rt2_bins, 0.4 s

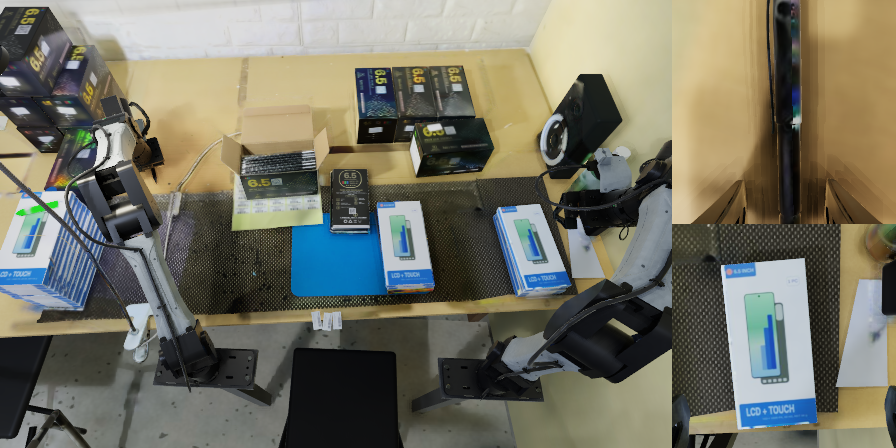R 287 -446 222, 39 5 -92, 10 -100 -1, 98. L 510 548 12, 30 15 -94, 42 -91 -2, 40. Camera -125 24 917, 47 1 -88, 4 -100 0

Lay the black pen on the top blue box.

0 128 128 128 128 128 128 0 128 127 129 128 127 129 154
